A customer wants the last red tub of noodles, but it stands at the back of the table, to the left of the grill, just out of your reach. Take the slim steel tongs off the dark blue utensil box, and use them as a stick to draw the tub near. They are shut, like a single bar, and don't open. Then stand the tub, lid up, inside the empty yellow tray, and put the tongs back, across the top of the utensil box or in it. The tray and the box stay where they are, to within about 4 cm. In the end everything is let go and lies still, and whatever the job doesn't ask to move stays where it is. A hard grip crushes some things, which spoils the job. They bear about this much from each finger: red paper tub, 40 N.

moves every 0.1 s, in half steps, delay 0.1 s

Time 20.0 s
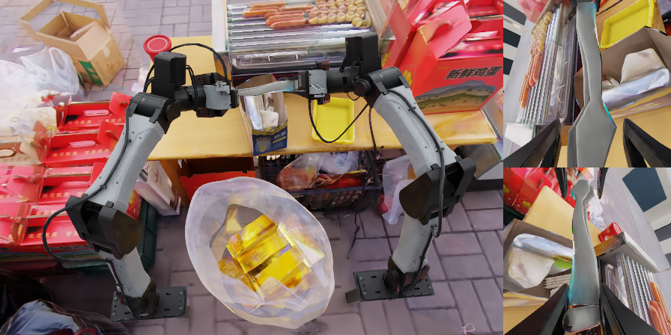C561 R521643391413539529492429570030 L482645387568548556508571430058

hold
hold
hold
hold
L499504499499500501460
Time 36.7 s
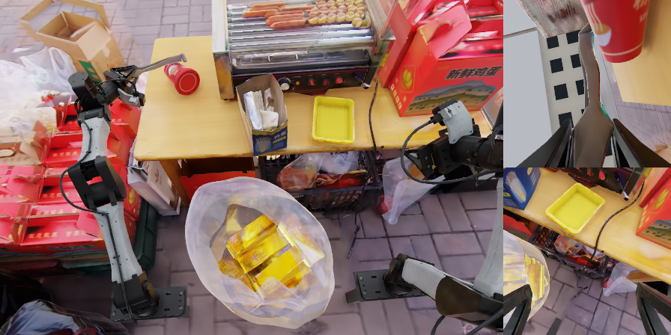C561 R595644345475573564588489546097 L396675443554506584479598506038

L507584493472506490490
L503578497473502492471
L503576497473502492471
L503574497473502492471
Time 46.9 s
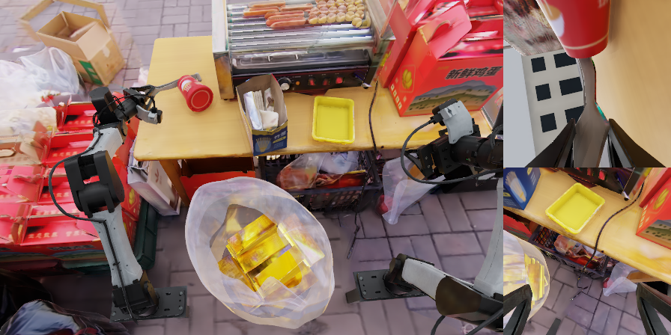C561 R595644345475573564588489546097 L409688432550520585479597490031

L515492475
L518484467507492502490
L520478460510486502490
L520476454511478503490
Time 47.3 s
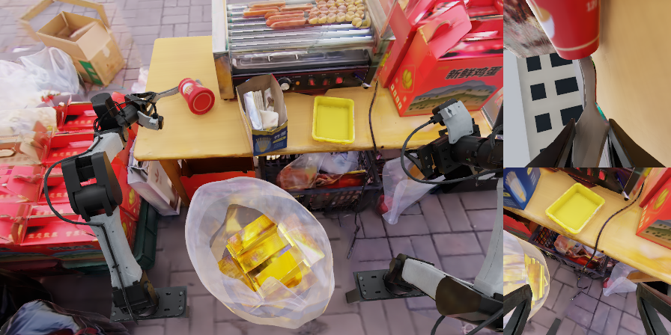C561 R595644345475573564588489546097 L410690426548522585480597486030

L520476454511474503490
L519476456513468502490
L515478457511466501490
L515478457511464501490
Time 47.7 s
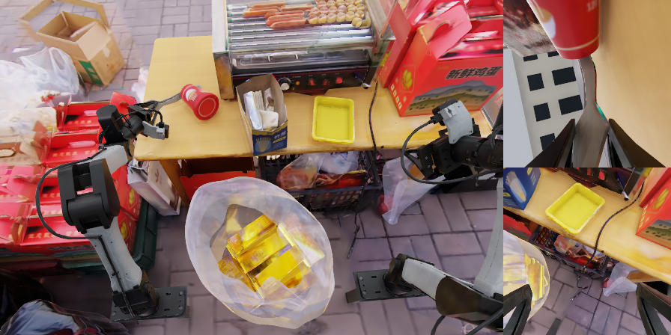C561 R595644345475573564588489546097 L414690416538523589479597484030

L512480457511462501490
L515480457511462501490
L515480457511460501490
L516480458511460501490
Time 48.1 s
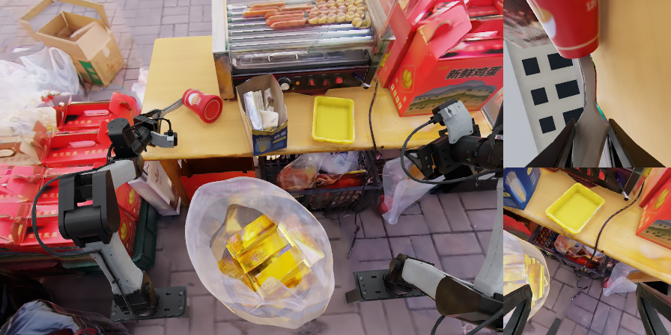C561 R595644345475573564588489546097 L418689406525523594481596481030

L516480458511458501490
L514482462510460499490
L510482466510462499490
L504482475510466499490
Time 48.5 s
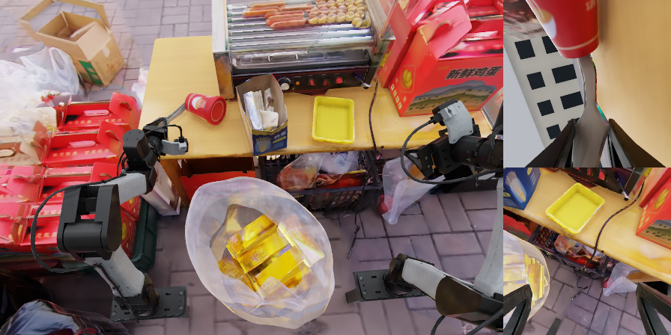C561 R595644345475573564588489546097 L424689398510523597482596479030

L495484486510474499490
L493484490510476499490
L495484491510478499490
L501484489510480499490
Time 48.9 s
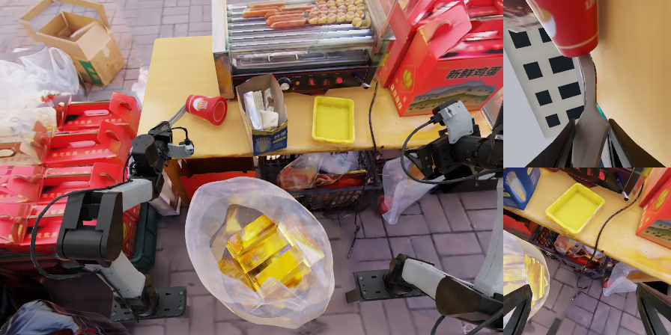C561 R595644345475573564588489546097 L426688394501523597483596477030

L501484489510480499490
L501484489509482498490
L502484490510482496490
L500484492510484496490
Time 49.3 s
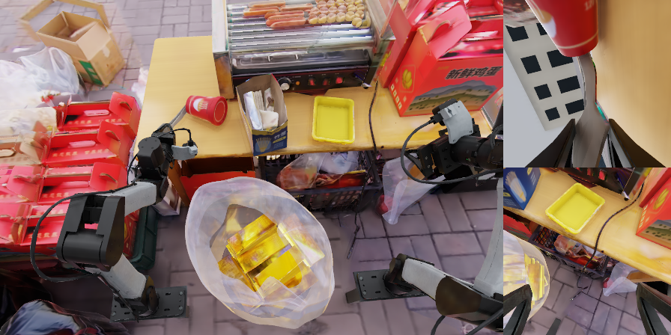C561 R595644345475573564588489546097 L427688392496523597483596476030

L499484496510486496490
L496484498510488496490
L496484501509490498490
L494484503510492499490
